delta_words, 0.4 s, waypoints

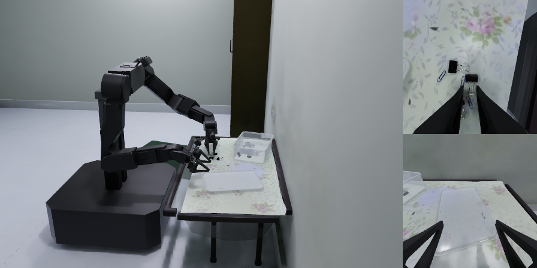R 31 723 1545, 92 37 -10, -10 -1 -99, 99. L 58 807 1884, 5 90 -44, -99 0 -10, 24. Camera 828, 0 34 94, 100 0 0

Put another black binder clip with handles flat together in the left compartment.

R left 1 down 3 L left 4 down 9 near 2 tipaway 0 open 1
